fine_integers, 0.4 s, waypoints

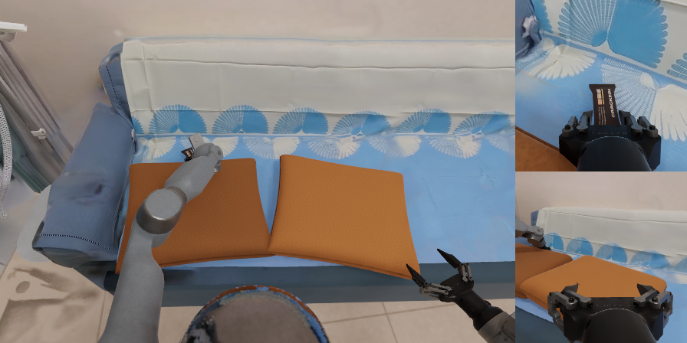R 297 -448 263, 89 37 -28, 40 -92 3, 102. L 834 258 23, 59 35 -73, 50 -87 0, 48. Camera 2 4 1020, 61 -2 -79, -1 -100 2
29657,-44754,26283,-22955,-5016,-17383,10180,83355,25820,2348,-26604,-7124,-10471,4752

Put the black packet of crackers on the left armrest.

29657,-44754,26283,-22955,-5016,-17383,10180,79098,29744,14972,-26618,-7129,-10590,328
